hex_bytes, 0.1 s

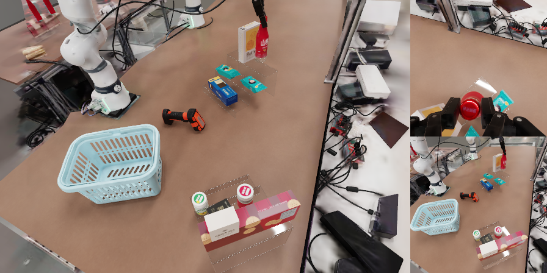R 186 382 914, 34 94 -7, -16 -1 -99, 28. Camera 738, -9 75 66, 99 12 0

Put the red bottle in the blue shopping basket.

80C7FE7EC800800800FFD
